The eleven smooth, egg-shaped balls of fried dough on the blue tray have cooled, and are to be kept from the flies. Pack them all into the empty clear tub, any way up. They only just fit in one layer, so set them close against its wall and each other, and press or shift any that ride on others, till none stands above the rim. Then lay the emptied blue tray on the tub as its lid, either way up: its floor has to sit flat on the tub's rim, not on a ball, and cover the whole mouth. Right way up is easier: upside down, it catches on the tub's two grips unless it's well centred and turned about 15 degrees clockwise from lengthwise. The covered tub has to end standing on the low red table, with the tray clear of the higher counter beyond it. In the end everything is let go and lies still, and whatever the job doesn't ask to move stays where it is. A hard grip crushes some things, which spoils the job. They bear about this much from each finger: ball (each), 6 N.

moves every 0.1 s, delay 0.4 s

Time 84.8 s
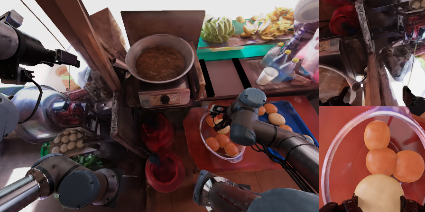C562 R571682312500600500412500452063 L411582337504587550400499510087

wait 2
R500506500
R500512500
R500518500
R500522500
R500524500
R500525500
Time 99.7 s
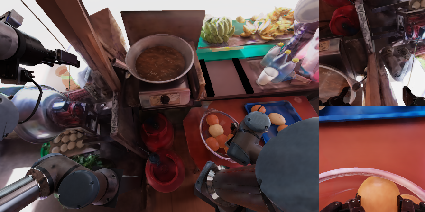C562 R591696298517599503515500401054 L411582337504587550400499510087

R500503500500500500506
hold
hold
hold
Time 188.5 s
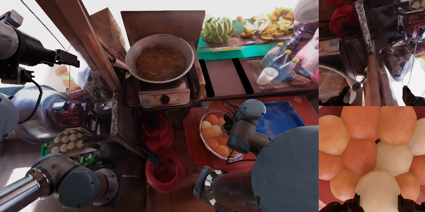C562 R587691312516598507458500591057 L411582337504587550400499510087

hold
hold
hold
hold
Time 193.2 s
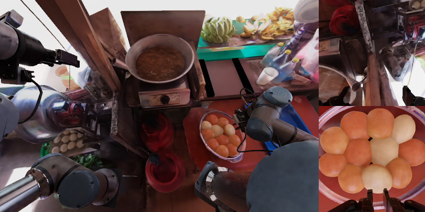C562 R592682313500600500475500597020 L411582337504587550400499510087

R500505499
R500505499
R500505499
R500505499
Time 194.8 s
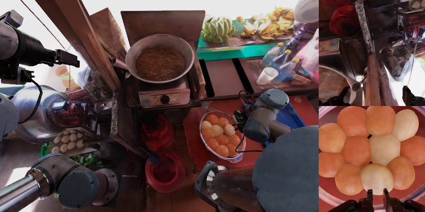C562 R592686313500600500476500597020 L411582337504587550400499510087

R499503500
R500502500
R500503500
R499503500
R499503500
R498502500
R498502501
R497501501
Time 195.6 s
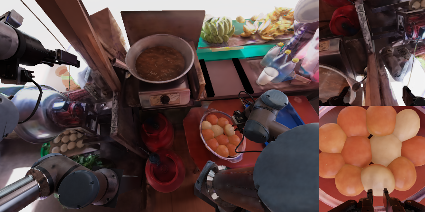C562 R592687313500600500476500597020 L411582337504587550400499510087

R497501501
R496501500
R496500500
R496500500
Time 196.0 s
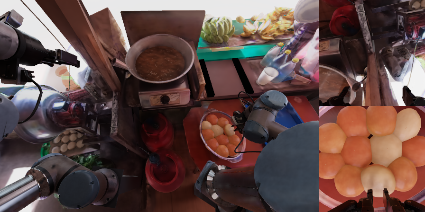C562 R592687313500600500476500597020 L411582337504587550400499510087

R496500500
R497500501
R497500501
R496500501
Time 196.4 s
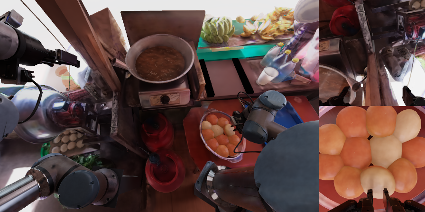C562 R591688313500600500476500597020 L411582337504587550400499510087

R497500501
R496500500
R496500500
R496500500
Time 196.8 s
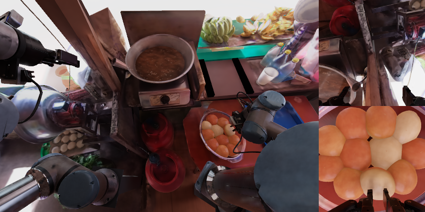C562 R590688313500600500476500597020 L411582337504587550400499510087

R496500500
R496500501
R497499501
R497499501
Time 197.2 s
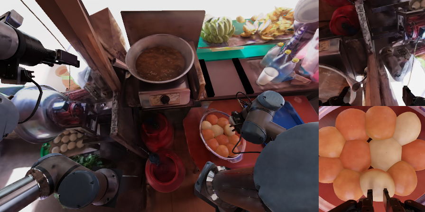C562 R590688313500600500476501597020 L411582337504587550400499510087

R496500501
R497500500
R497500500
hold
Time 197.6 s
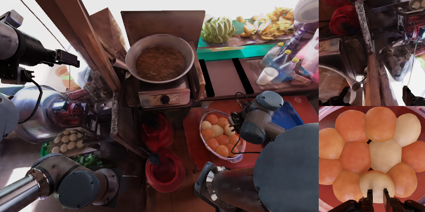C562 R589688313500600499476501597020 L411582337504587550400499510087

hold
hold
hold
hold
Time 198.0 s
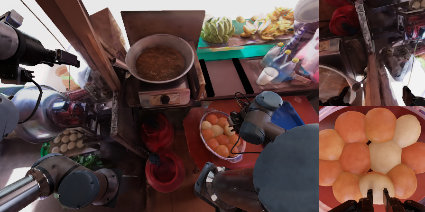C562 R588688313500600499476501597020 L411582337504587550400499510087

R499499501
R498500501
hold
R498500500
R498500500
R498501500
R497501500
R497501499
R497501499
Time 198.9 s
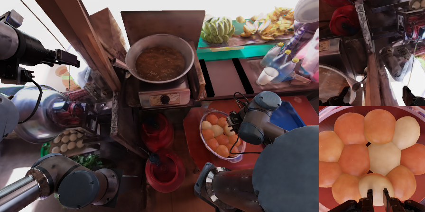C562 R587688313500600500476500597020 L411582337504587550400499510087

R497501499
R497501499
R497501500
R497501500
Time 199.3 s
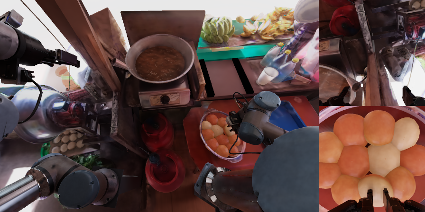C562 R587688313500600500476500597020 L411582337504587550400499510087

R497501500
R498501499
R497502499
R497502499
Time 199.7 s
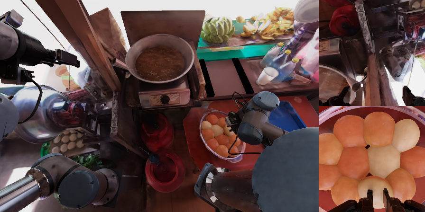C562 R586688313500600500476500597020 L411582337504587550400499510087

R497501499
R497501499
R497502499
R497501499
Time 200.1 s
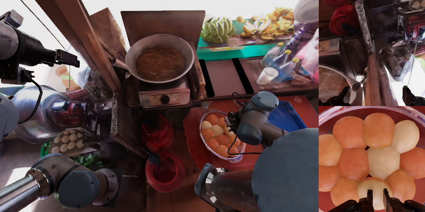C562 R585688313500600500476500597020 L411582337504587550400499510087

R498501500
hold
hold
hold
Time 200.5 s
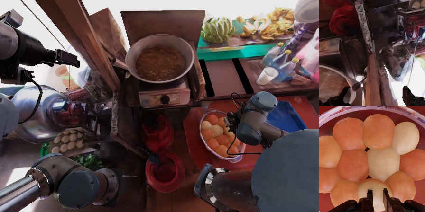C562 R584689313500600500476500597020 L411582337504587550400499510087

hold
R500491500
R501481500
R501464500
R501450500
R506438501500492500500
R510429502500484500500
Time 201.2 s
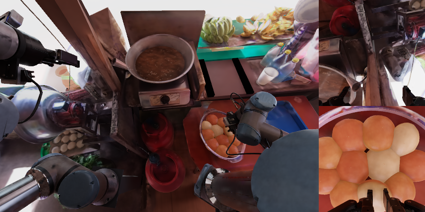C562 R584688313500600500476500597020 L411582337504587550400499510087

R510443501500484500500
R508459501500487500500
R505476500500492500500
R503488500500496500500
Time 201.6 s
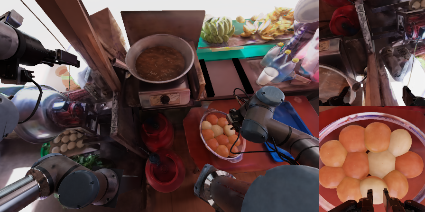C562 R584678313500600499474501597020 L411582337504587550400499510087

R502494500
R502497500
R502498500
hold
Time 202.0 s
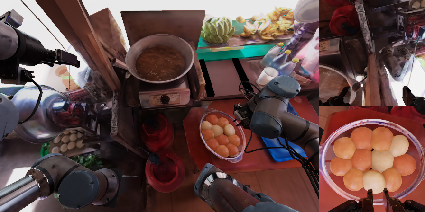C562 R586667313500600499463501593020 L411582337504587550400499510087

hold
hold
hold
hold
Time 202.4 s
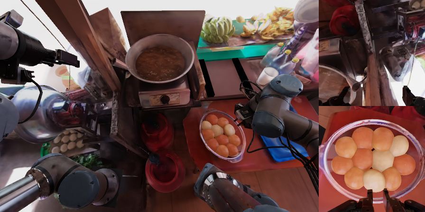C562 R586666313500600499462500592020 L411582337504587550400499510087

R501502501
R504504502501497499500
R509508505501493497500
R516513507502489495500
R523518510502484493500
R530523512502479491500
R536527514502475489500
R541530514501471487500
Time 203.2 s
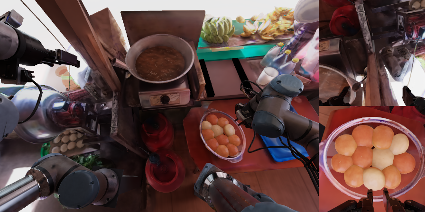C562 R588666314501600500460500592020 L411582337504587550400499510087

R545532513501468485500
R547533512499465484500
R548533509498464482500
R548533506496463481500
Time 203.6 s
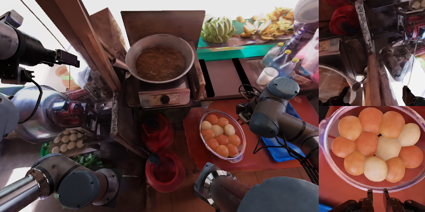C562 R595671317508600503446502584020 L411582337504587550400499510087

R548531503494462480500
R546529499493462479500
R544527495491463479500
R541524492489464478500
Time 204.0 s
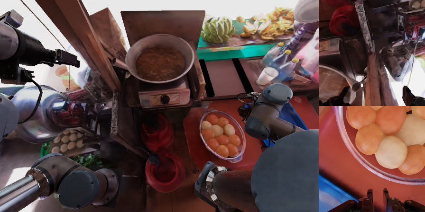C562 R606679320520598507426510566020 L411582337504587550400499510087

R538520489488466479500
R534517486487468479500
R530513484487471480500
R526510483486474482500
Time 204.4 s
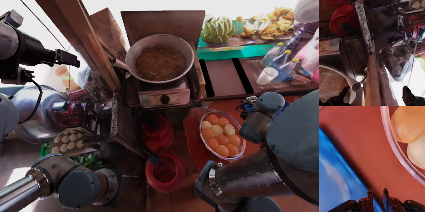C562 R617686321534593511412527539020 L411582337504587550400499510087

R522508483487477483500
R518506483487480485500
R515504485489483487500
R511503487491487490500
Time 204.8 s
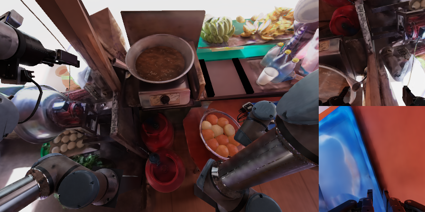C562 R626690318547587513412545511020 L411582337504587550400499510087

R508502490493490493500
R504501493495494496500
R502501496497496498500
R501501497
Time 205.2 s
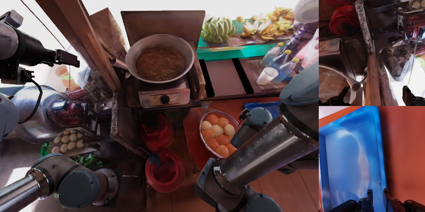C562 R631692315556582513418557491020 L411582337504587550400499510087

R500501498
hold
hold
hold
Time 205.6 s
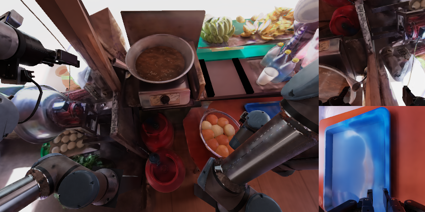C562 R633692313558580513422560483020 L411582337504587550400499510087

hold
hold
hold
R499505500
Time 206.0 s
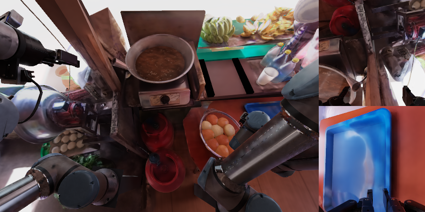C562 R633692312559580513422560482020 L411582337504587550400499510087

R498511500
R497517500
R496521500
R497519500
R498516500
R500512501
R502509501
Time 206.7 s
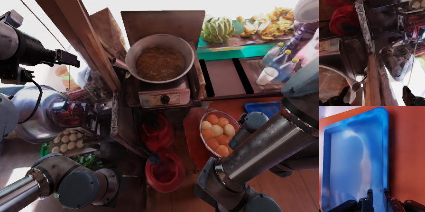C562 R632695312558580513422560482020 L411582337504587550400499510087

R504508501
R507510502
R510513503
R510512503
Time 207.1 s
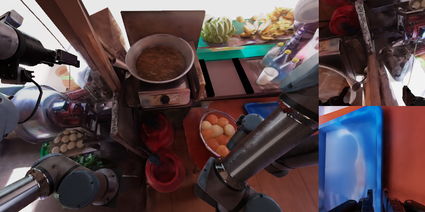C562 R632699312558580513422560482020 L411582337504587550400499510087

R509511503
R507508502
R505507501
R503506500
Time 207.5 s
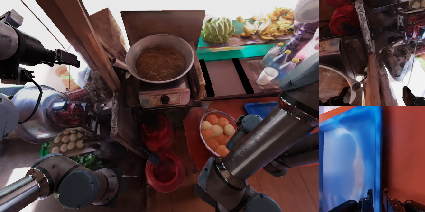C562 R633701312558580513422560482020 L411582337504587550400499510087

R500500500500500500500
R500500500
R500495500
R500491499
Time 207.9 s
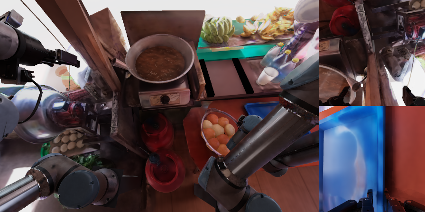C562 R635703313559580514422561483020 L411582337504587550400499510087

R500486499
R500486499
R500489499
R500493499
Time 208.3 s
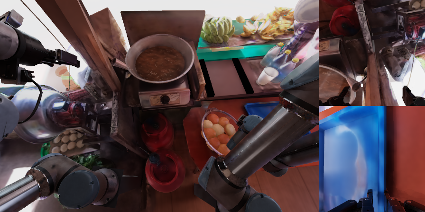C562 R635702314559579514422561483020 L411582337504587550400499510087

R500496500
hold
hold
hold
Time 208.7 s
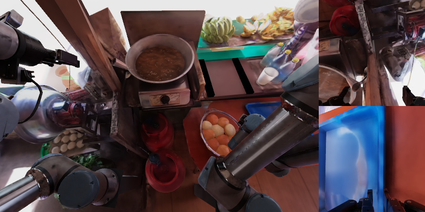C562 R635699313559580514422560483020 L411582337504587550400499510087

hold
hold
hold
R501500500
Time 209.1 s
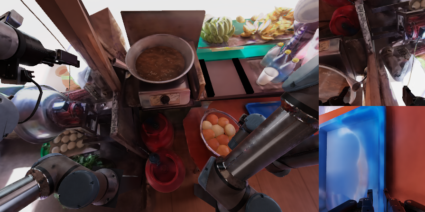C562 R635699313559580514422560483020 L411582337504587550400499510087

R502501500
R503501501
R504501501
R505501501
R505501501
R505501501499501500500
R504501501
R503502500
R503501500
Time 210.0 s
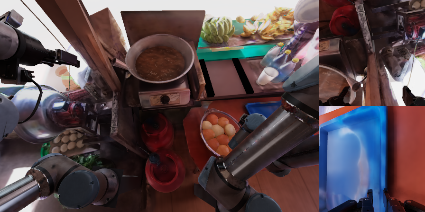C562 R636699313559580514422561483020 L411582337504587550400499510087

R503501501
R504501501
R504501501
R504501500
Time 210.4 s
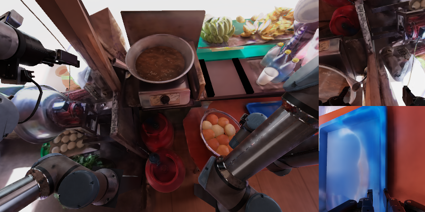C562 R637699313559580513422560483020 L411582337504587550400499510087

R504502500
R504502500
R504502500
R503502500
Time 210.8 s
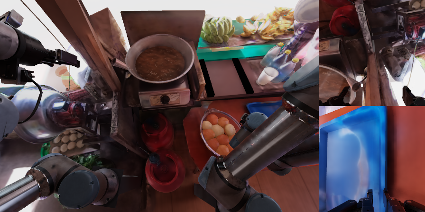C562 R638699314559580513422561483020 L411582337504587550400499510087

R503501500
R503501500
R503501501
R504501501
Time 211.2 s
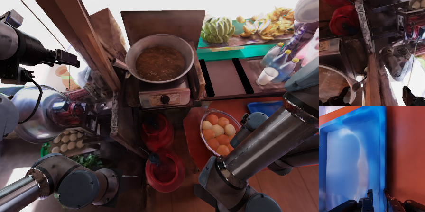C562 R639699314559580513422561483020 L411582337504587550400499510087

R504501501
R504502500
R504502500
R504502500
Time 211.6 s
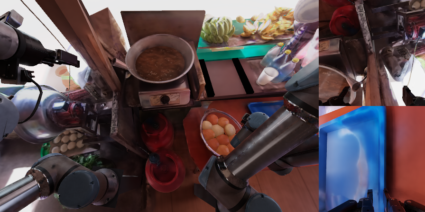C562 R639699314559580513422561483020 L411582337504587550400499510087

R503501500
R503501500
R503501500
R503501501
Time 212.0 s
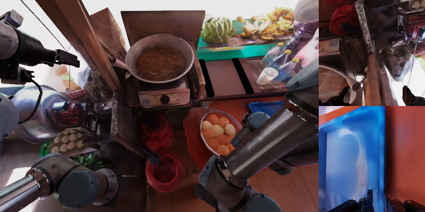C562 R640699314559580513422561483020 L411582337504587550400499510087

R504501501
R504501501
R504501500
R504501500
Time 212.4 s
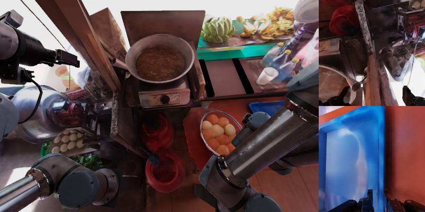C562 R641699314559580513422561483020 L411582337504587550400499510087

R504501500
R503501500
R502501500
hold
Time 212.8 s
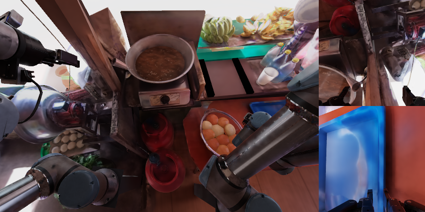C562 R642699315559580513422561483020 L411582337504587550400499510087

hold
hold
hold
R499500500
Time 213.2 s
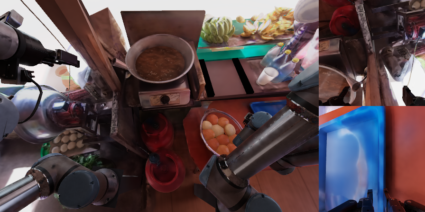C562 R643699315559580513422561483020 L411582337504587550400499510087

R499499500
R499498500
R499498500
R498498500
R497499499
R496499499
R495500499
R495500499
R496500499
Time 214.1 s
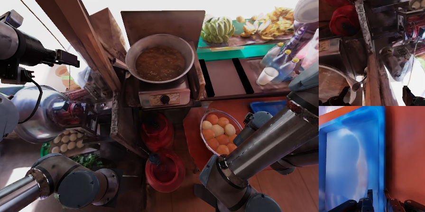C562 R643699315559580513422560483020 L411582337504587550400499510087

R496500499
R498501499
R499502500
R500503500
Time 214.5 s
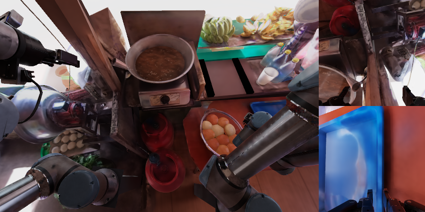C562 R642699314559580513422560483020 L411582337504587550400499510087

R500502500
R501503500
R502502500
R502503501
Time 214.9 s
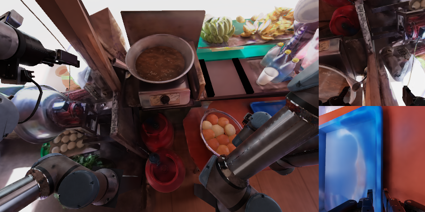C562 R642699314559580513422560483020 L411582337504587550400499510087

R503503501
R503503501
R502503500
R502503500
